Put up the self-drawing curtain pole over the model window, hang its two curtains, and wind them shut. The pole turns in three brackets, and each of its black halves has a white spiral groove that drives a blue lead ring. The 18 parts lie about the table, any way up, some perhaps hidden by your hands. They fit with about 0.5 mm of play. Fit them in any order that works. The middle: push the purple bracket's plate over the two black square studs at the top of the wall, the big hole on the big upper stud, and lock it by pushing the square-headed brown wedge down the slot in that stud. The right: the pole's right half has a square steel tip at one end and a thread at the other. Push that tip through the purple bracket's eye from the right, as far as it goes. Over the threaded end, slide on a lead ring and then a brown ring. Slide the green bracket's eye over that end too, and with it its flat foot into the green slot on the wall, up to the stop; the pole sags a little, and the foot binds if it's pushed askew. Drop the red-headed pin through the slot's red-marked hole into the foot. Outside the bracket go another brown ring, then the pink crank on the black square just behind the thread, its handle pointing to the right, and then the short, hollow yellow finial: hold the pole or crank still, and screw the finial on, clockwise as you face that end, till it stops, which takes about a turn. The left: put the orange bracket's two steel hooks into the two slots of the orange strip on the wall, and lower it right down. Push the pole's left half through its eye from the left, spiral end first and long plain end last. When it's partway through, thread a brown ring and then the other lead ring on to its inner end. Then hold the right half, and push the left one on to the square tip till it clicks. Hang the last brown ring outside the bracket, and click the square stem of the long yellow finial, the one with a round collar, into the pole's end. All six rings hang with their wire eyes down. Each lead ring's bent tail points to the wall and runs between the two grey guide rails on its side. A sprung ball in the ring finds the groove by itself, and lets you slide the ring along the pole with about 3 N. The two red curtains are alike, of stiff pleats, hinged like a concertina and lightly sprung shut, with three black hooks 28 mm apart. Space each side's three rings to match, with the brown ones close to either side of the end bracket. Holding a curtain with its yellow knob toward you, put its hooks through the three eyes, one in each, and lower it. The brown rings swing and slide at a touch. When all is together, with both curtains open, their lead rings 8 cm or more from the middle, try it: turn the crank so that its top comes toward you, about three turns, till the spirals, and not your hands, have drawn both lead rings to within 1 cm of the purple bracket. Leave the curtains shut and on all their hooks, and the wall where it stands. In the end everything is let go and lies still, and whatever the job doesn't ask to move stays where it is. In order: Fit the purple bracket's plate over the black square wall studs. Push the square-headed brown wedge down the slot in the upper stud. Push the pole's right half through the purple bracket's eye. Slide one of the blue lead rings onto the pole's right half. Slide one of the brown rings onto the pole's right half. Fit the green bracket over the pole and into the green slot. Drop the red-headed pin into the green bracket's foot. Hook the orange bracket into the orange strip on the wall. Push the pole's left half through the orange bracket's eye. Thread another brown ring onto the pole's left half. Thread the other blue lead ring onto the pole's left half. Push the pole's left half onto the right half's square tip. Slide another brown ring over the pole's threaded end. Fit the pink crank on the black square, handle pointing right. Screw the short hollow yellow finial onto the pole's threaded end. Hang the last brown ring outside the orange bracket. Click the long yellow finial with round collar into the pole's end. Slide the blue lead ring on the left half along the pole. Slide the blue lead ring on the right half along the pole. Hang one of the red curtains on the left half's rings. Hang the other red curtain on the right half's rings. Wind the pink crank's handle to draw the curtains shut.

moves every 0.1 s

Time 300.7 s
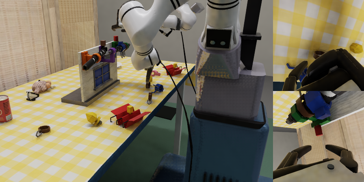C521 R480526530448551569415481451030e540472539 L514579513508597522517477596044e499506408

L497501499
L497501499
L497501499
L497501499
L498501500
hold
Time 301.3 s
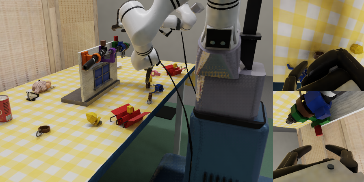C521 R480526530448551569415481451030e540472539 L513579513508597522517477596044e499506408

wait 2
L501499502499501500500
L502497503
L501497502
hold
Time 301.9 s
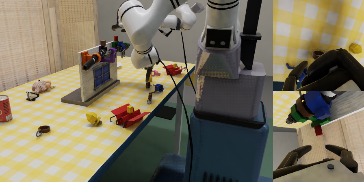C521 R480526530448551569415481451030e540472539 L513579514508597521517478596044e499506409

hold
hold
L501508502
L501516503
L503519504
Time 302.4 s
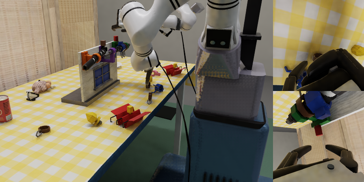C521 R480526530448551569415481451030e540472539 L513583514508597521517478596044e500507411

L503517505
L503513504
L502510503
L502506502501501500490
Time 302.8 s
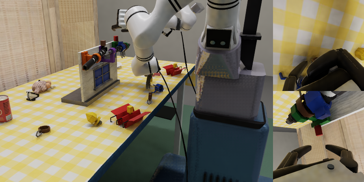C521 R480526530448551569415481451030e540472539 L514588516508597521517478596044e502509415

L502504501501501500490
L501502500500501500461
L501500500500500500464
L500500500500500501472
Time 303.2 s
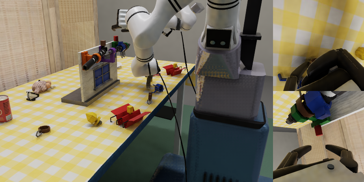C521 R480526530448551569415481451030e540472539 L514588516508597521518478596034e502509416

L500500500500500500472
L501501500500500499472
L501497500
L500493500
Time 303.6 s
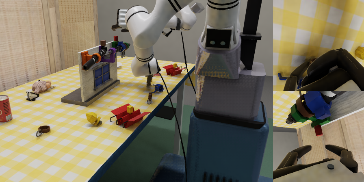C521 R480526530448551569415481451030e540472539 L514587516508597521518478596034e502509415

L499485500
L499481499
L500477499
L499477499e490487492
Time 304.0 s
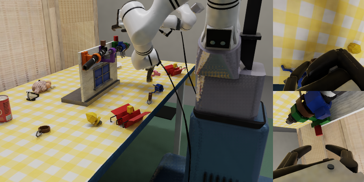C521 R480526530448551569415481451030e540472539 L514579516508597521518478596034e499506412

L499486499e493490498
L499496499
hold
hold
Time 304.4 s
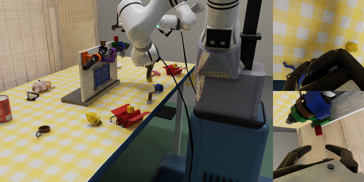C521 R480526530448551569415481451030e540472539 L514577516509597521518478596034e497503411

hold
L498494497497503507490
L495488493494507514490
L496484490494508512490
L494485489494509513490
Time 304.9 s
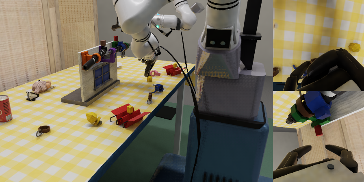C521 R480526530448551569415481451030e540472539 L512572513491599514531489594034e494497410

L492485489493510514490
L491485488493510513490
L488484488494511513490
L488485487494512514490
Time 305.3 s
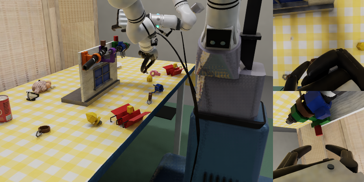C521 R480526530448551569415481451030e540472539 L508566508474596508546505589034e490481413

L487485487494512515490
L488485487494512514490
L488485488494512514490
L488485488494513514490
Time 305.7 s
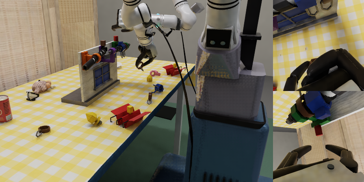C521 R480526530448551569415481451030e540472539 L503560504456589507558523578034e489469413

L488485488495513514490
L487486486495512514490
L487486486494512513490
L487486486494513513490
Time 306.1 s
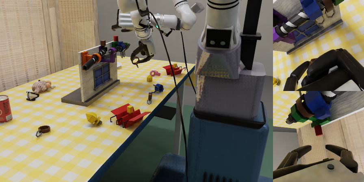C521 R480526530448551569415481451030e540472539 L498554499440579511565541564034e489465407

L486487484495513512490
L486487483495513510490
L484487483495513509490
L481486483495514509490
